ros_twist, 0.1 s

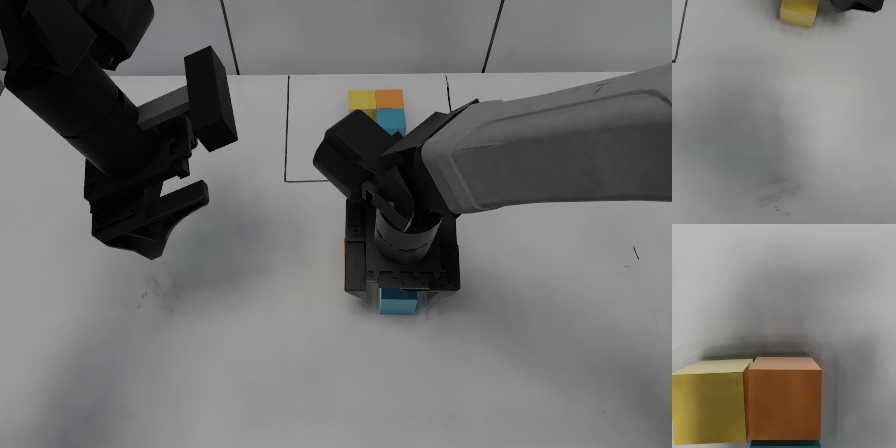R 271 -41 24, 28 -2 -96, -4 -100 1, 67. L 295 214 145, 6 -28 -96, -97 -23 1, 66. Camera -4 15 571, 57 2 -82, 0 -100 -3

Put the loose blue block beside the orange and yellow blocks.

right_twist: {linear: {x: -0.042, y: -0.016, z: 0.143}, angular: {x: -0.03, y: 0.03, z: 0.00}}
right_gripper: {position: 0.066}
left_twist: {linear: {x: 0.000, y: 0.000, z: -0.003}, angular: {x: 0.00, y: 0.00, z: 0.00}}
left_gripper: {position: 0.066}
